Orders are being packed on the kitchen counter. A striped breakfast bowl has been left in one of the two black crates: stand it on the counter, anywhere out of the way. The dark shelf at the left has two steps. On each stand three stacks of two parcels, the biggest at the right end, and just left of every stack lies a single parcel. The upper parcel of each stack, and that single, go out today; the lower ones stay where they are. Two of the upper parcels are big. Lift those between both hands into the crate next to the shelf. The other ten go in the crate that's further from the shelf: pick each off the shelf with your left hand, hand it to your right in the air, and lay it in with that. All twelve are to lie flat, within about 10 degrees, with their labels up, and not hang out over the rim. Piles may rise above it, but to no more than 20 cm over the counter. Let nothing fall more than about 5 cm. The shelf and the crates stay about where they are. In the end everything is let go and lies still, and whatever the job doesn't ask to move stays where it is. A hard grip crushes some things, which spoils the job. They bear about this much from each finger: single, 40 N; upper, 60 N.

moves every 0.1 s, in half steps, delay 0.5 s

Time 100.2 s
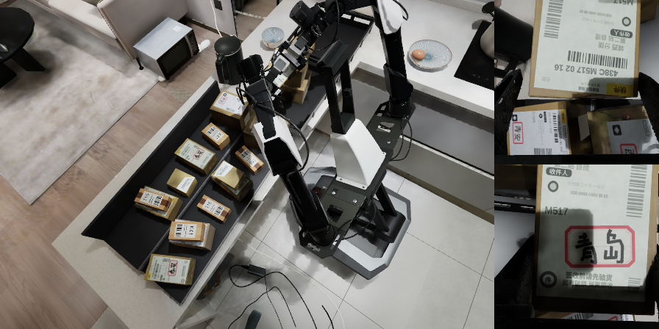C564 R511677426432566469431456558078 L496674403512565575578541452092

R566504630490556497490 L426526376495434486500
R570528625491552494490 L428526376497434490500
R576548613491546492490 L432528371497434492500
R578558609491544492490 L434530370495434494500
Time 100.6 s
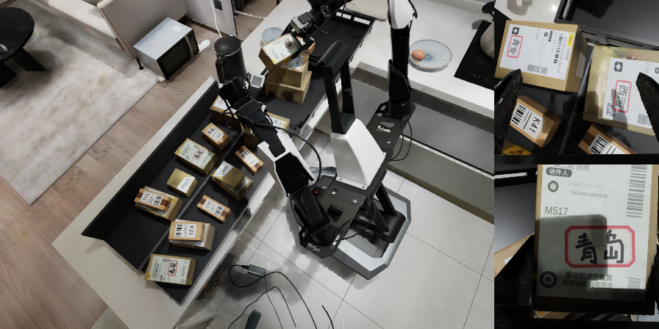C564 R518671448426566484451463579078 L480676384495567574594529480092

R583566600490542493490 L432528368495432494500
R587570595490542493490 L431528369496432495500
R590572592488540494490 L428526369499432496500
R587570592486540498490 L428524366501432494500
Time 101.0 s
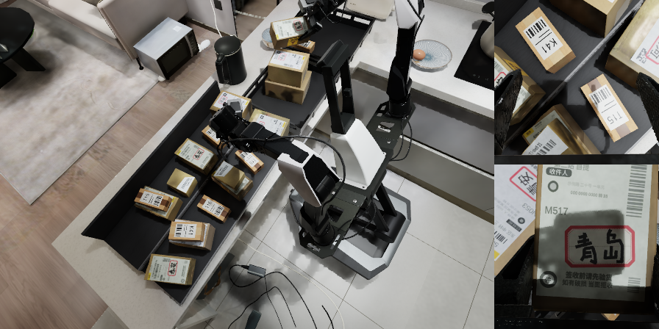C564 R532676476428568508485473595078 L464682357469571563595517528092

R583570603484544499490 L428522362504432495500
R578572606483544501490 L430524358506434495500
R565572612485542504490 L439524353506436495500
R553578613484540505490 L446526353509438496500
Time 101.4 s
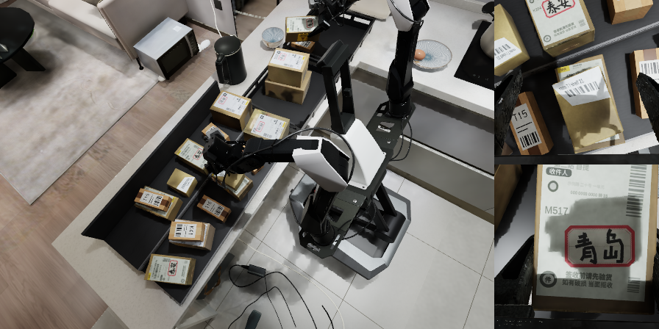C564 R546688492434573519508481598078 L452686335450573545577514563092

R535580592486528505490 L460526372509448498500
R523578573491520504490 L471528389507458500500
R511566542494512502490 L484530426504472499500
R509552521497506500490 L493532455503484500500
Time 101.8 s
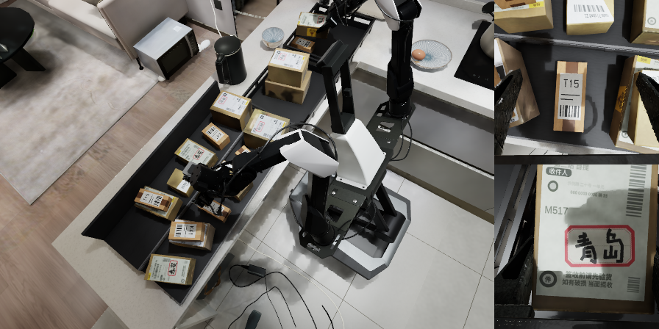C564 R562701513441574532540492591078 L437690306436574519536507593092

R503530508 L500522480502492499500
R500512503 L501510492
L499502496
R497498502
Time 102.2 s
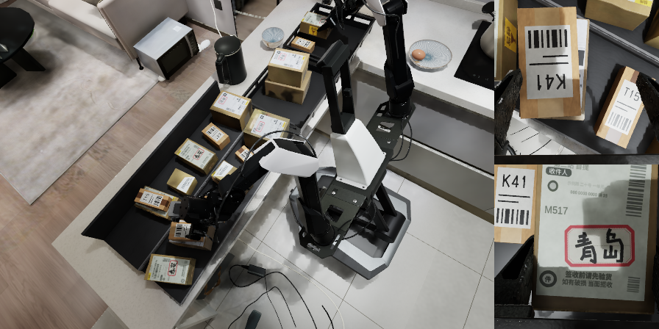C564 R567715528444574536554500584078 L431695285433574504507501600092

R497498502
hold
hold
hold
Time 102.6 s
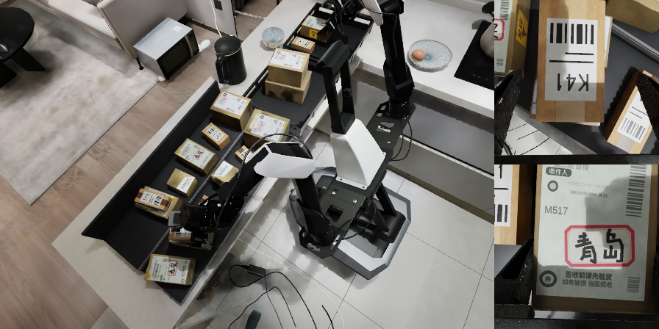C564 R568719528445575536555501584078 L431698283433574502504501600092

hold
R498524501 L510516493
R498550501500500503490 L519530488
R500564497 L518538491502500499478
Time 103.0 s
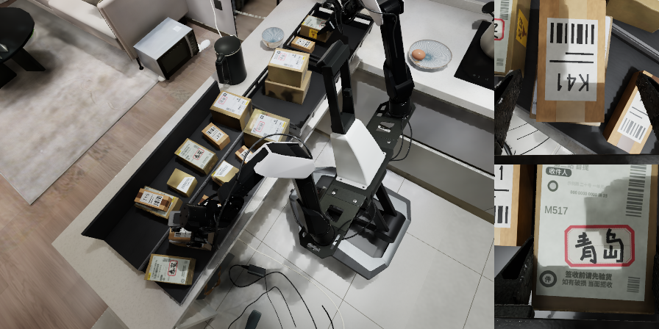C564 R568719528445575536555501584078 L431698282433574502504501600092

R505568494 L510534497500502500478
R505542496496500498514 L504520502500502500460
R505518496497500500514 L502508503500502500460
R504510495497500500511 L500502503500502500460
R505512494 L500500503500502500460
R505510496 L500500503500500500460
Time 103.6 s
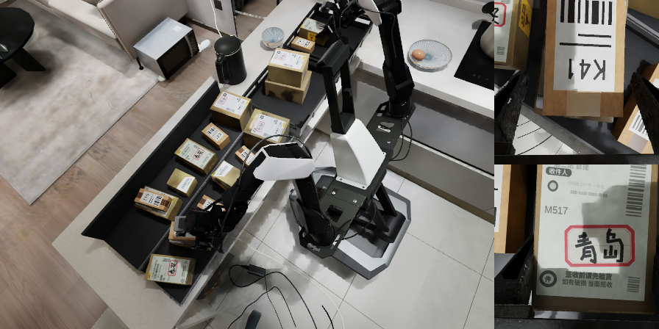C564 R567727529443574537555500584078 L433704280432574501503501600072

R505508496 L500500503500500500460
R503506498
R502480499 L499478506
R502456499 L498456504
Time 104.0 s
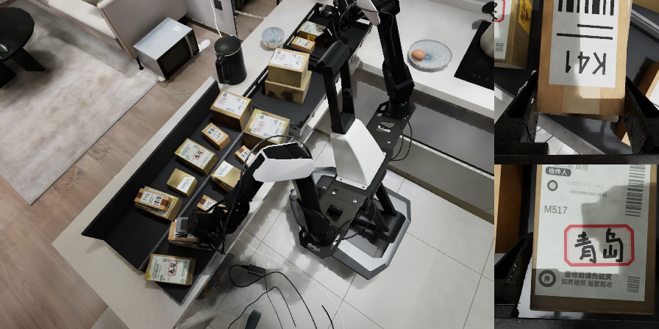C564 R566727530443573537554500584090 L434705280432574501503501600057

R498432501 L502444519498508501490
R496416505506498501500 L503440533495514504490
R480424487507490500500 L514450575492530503490
R467434470509484498500 L523462610489546506490
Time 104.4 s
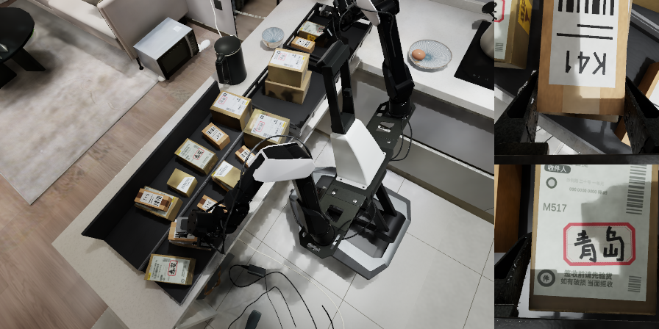C564 R567729529444574536555501584090 L434705280433574501503501600057

R444432437509470498500 L539470641489558506490
R425426411512460496500 L552474648489562506490
R420418395514456499500 L563478646492564506490
R424416387516452501500 L568478639493566508490
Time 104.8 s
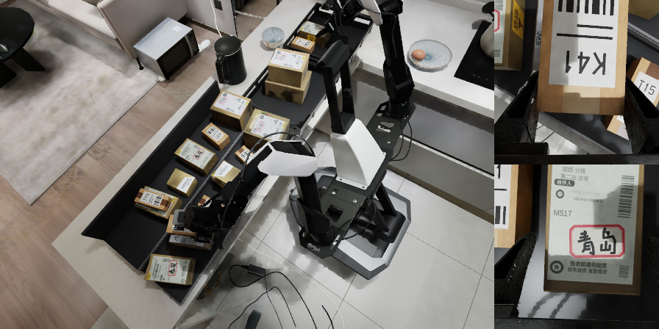C564 R567717528444575535553500585090 L435696286434575506513504599057

R436416383516452501500 L572478634496566508490
R442416381516454501500 L572476634498566507490
R448414379515454504500 L570472635500566507490
R448414376514452505500 L570466638502568506490
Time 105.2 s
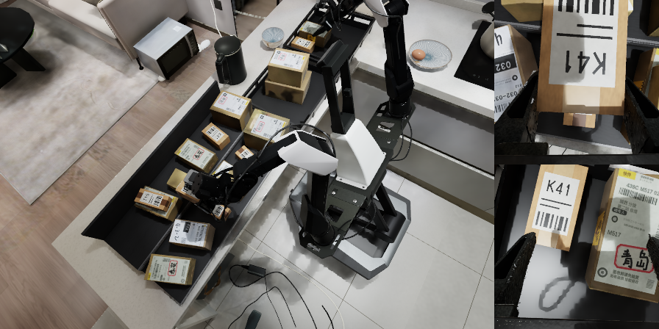C564 R557708516440575526535495594090 L442691311437574525548512587057

R447416377514452505500 L568464636502570509490
R441420376513450508500 L566466636502570509490
R438430376513448510496 L566470633503566510490
R437440374513446510500 L566470630502566513490
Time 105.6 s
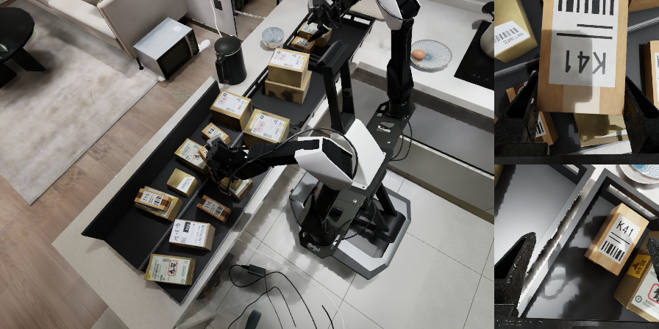C564 R543693490434574511499485599090 L457688340453573549583518553057

R441446369514446509500 L574472624504566515490
R444454367514444509500 L576476623505564516490
R452460363511444512500 L585482621505560519490
R458466366511448512500 L591484619505558519490
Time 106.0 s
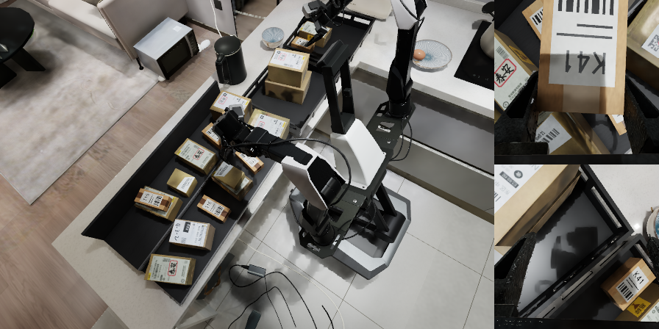C564 R533679467431572495467475591089 L469682366474570566596526510057

R467474384510460510500 L589488603505546514490
R471482399506470508500 L577490588506532511490
R477492427504480505500 L556494560503520508490
R480500447502488503500 L541492544502510503490
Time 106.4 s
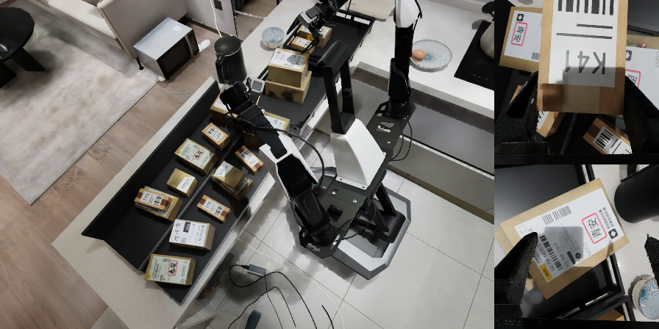C564 R523669442430568477440461570087 L483677390496567574587539469057

R488502474 L519494521
R496502488 L508496507
hold
L499496498
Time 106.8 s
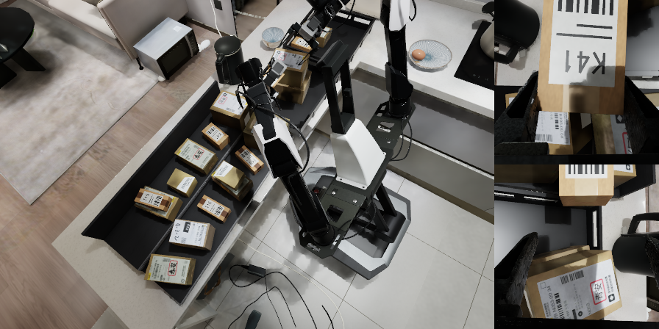C564 R517664423432565466429454553087 L498677407509566574573546449057

R500496500 L499496498
L499496498
L499496498
L499496498
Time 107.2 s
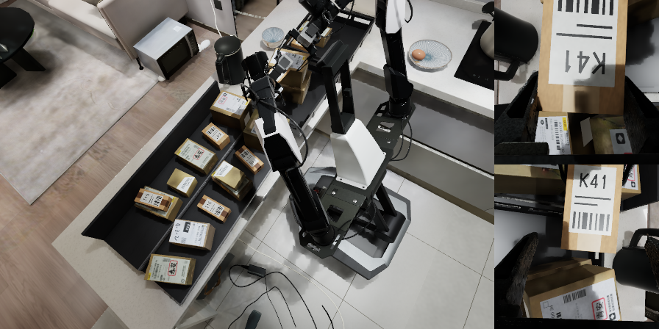C564 R516665420433566465428454551087 L501676410510566574572547448057

hold
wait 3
R488514497497502500500
R474526495
R466544495497504500500
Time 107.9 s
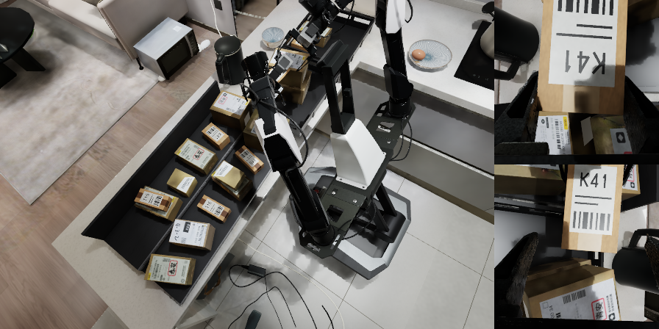C564 R516665420433566465428453551087 L501676410510566574572547449057

R460558497496504501500
R472556503496502498479
R483544508500502497479
R492522506500502497460
R498508504500502500460
R498502504500502500460
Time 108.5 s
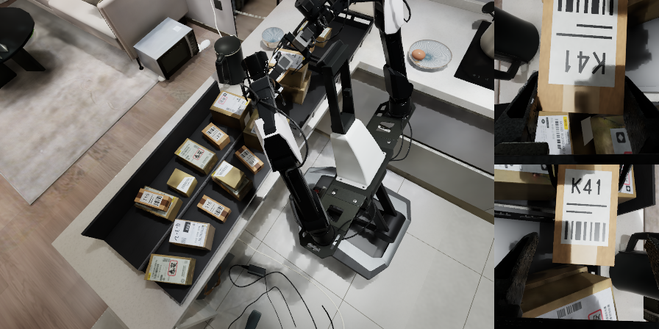C564 R511669419431563466430452553087 L501676410510566574572547449057

R498502504500500500460
R500502503500500500460
R498504504 L500500500500500500516
R498502504 L500500500500500500516
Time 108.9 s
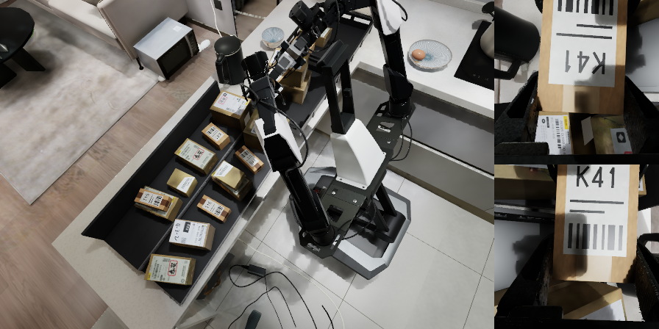C564 R508675419431564466430453554056 L500676410510566575572547449057

L500500500500500500513
hold
hold
hold
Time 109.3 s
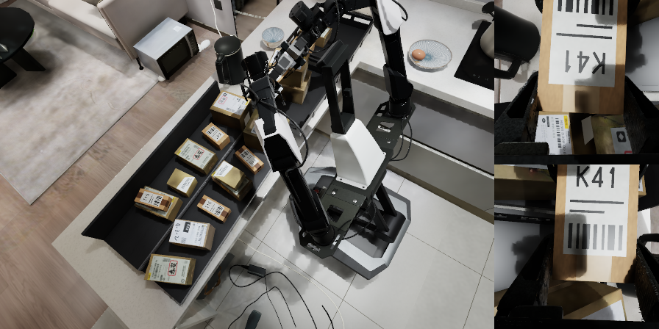C564 R508675419431563465430453554056 L500676410509566574572547449058

hold
R508500514497502500490 L484498479499498498500
R513500528 L467494460500494497500
R518500554496512498490 L435494424498480494500
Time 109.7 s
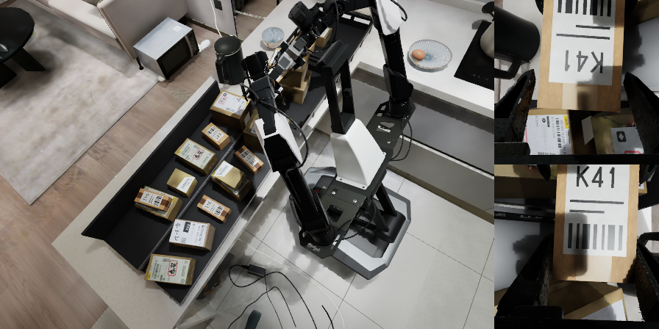C564 R507676420431564466430453554056 L500676410509566574572548449071

R521494574494520499490 L412500401494470489500
R521490597490532500490 L400508385493458488500
R519488608487542500490 L397516377492450486500
R520488613487544500490 L403526373492446486500
R521490607487544500490 L405530369492442486500
R525492606487546500490 L410536368492438486508
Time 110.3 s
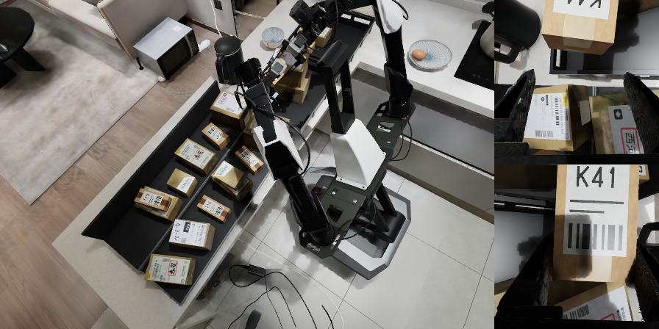C564 R509678426431565467431456558056 L493674401507566575577544454071

R527494602487546502490 L408540366490436487508
R536500601488546501490 L411542367493436488509
R542506599488544501490 L410540365494436489505
R550518595489544498490 L415536361496438491507
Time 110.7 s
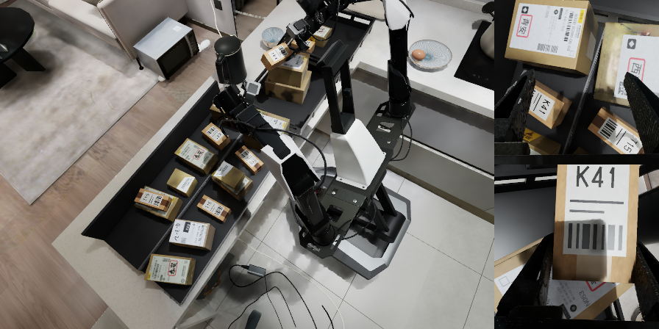C564 R513677449425564483452465581056 L473678374489569571594531484071

R555528592489542496490 L418532359497440492505
R557540585485542494490 L422530354500442493507
R557548585485542494490 L426528350502442493505
R557552582485542494490 L434522347504444495507
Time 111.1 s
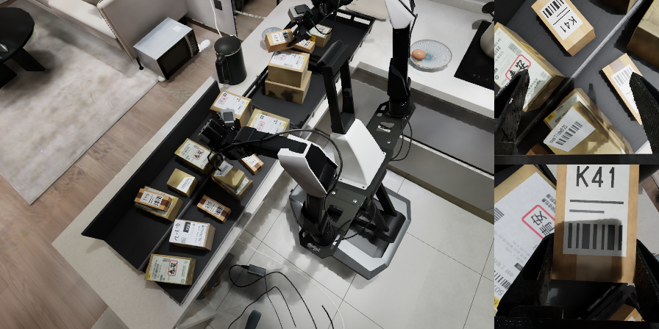C564 R519678468422563501480474595056 L456685349468574560595522523083

R557552582485542494490 L441518346505446496505
R556554578484542495490 L446516343508448497507
R558558576484544495490 L449516343508450497505
R554558567486538495490 L450522342508450497500
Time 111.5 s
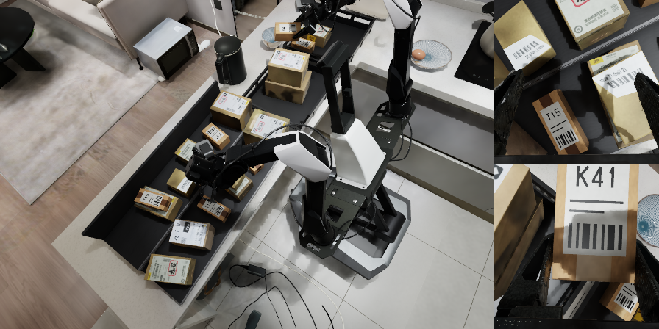C564 R530685486428567517508484598056 L441689322451575545580518558091

R549556558489532498490 L453524345509454498500
R537554542492524499490 L455536351510456497500
R530552530493518498490 L456548355510458497500
R516542515494510499490 L460558382509466496500
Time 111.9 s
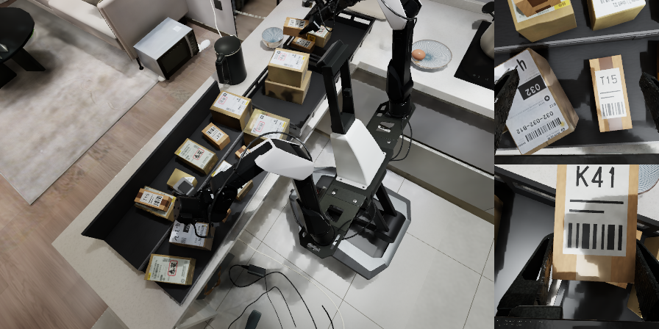C564 R541694501436571529537494593056 L431692293440574529555512582099

R512534509497506500490 L467562404508472497500
R505520504 L478554441504482499500
R502508503 L490546467502490499500
L499526488
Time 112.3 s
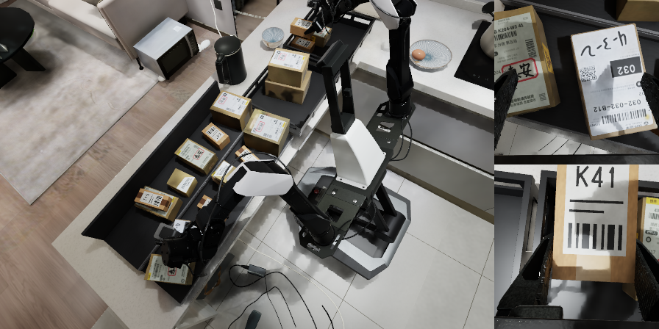C564 R548704509442574535552500586056 L421698266434573516528504596099

L501512494
L500506497
L500506497
L500506497
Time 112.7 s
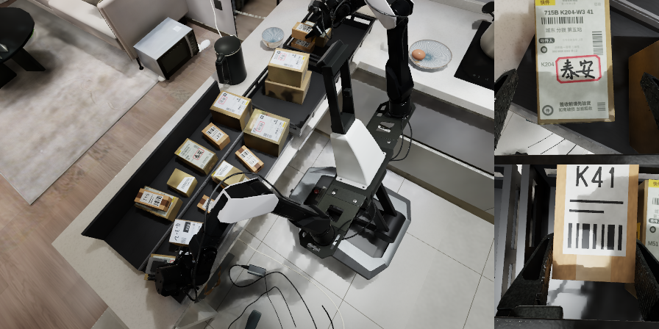C564 R549709510444575535554501584056 L416708252433574509514501599099

L500506497
L502504499
hold
hold
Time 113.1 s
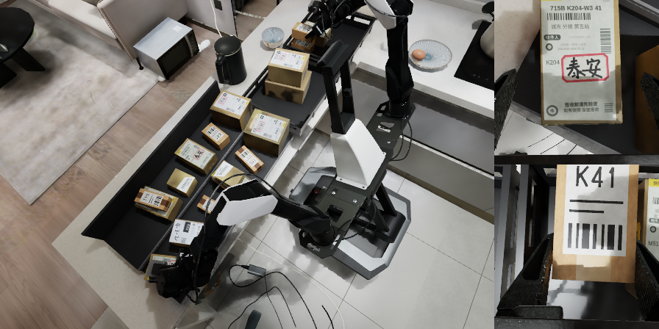C564 R549709510444575535554501584056 L416708252433574509514501599099

hold
R500524500 L500518503
R498546501499500498490 L499536506500498500500
R500556497 L499556508502498499494
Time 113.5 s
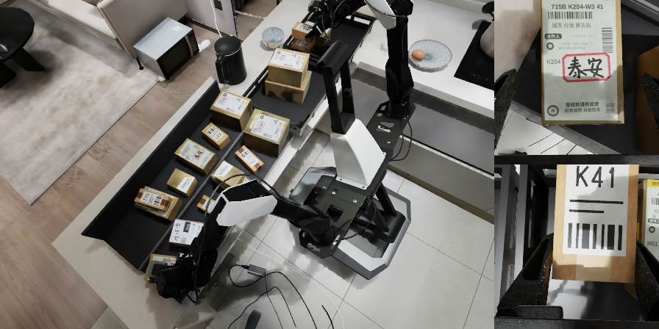C564 R549709510444575535554501584056 L416709252433574508514501599099

R501556494 L500564507502498499494
R498534494 L502554506500498497494
R498516494 L504542505
R496504495499498498515 L500518503500502500460
R496502495499498498515 L501506502500502500460
R496502495499498498512 L502500499500500500460
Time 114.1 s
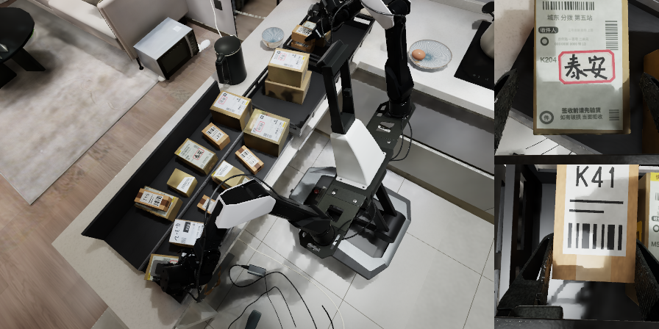C564 R550716511444574537555500584056 L415718252432573507512501599095

R498502497 L502500499500500500460
L502500499500500500460
L500500500500500500460
hold
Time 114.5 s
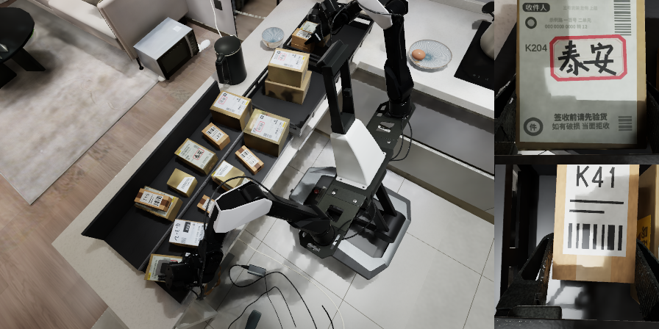C564 R550719511445575536555500584067 L416723253433574507511501599079

R499482498 L500476500
R500466500 L500452500
R500444503 L501428502
R500430503 L496406501496502505490
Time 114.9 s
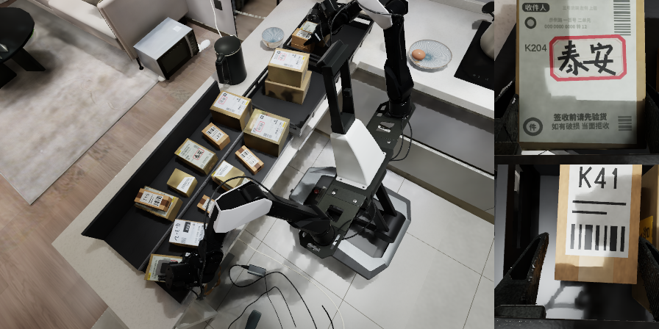C564 R549718511445575536554500584069 L416723253433574507511501599077

R496432498504498502500 L507392525493514510490
R491442492504494502500 L523392550490522513490
R479446469506482501500 L536396583487530512490
R467444450508472501500 L541402607484536512490
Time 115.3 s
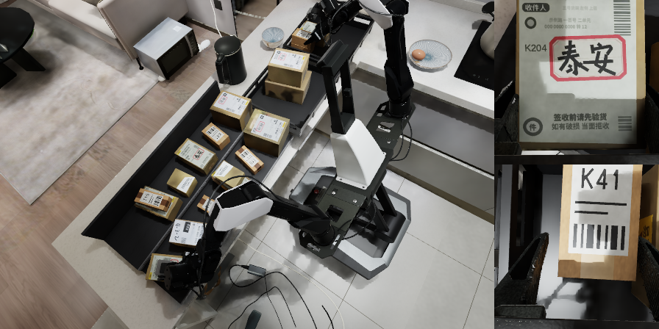C564 R549715510446577534554501584069 L417719254436577508510498599077

R454436427511462502507 L542422629486540511490
R452432413514456502507 L540440638486544508490
R456430405515454504509 L541460647489546506490
R462430403514452505506 L542470649491546504490
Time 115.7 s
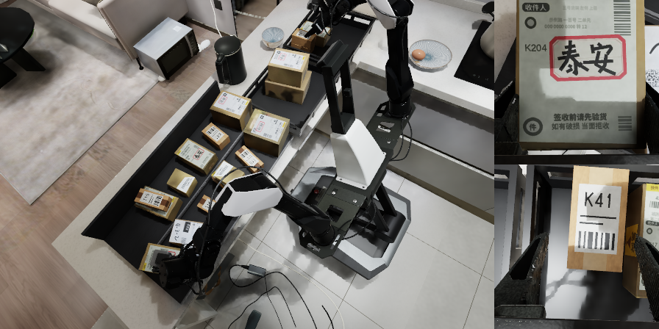C564 R548705509445576534551499586069 L420703260434574512522503598077

R465430401514452505509 L550476648491548504490
R467432400514454505507 L554480644492550503490
R465438398512454506511 L563480643492552503490
R463442398512452506508 L568480642492554503490
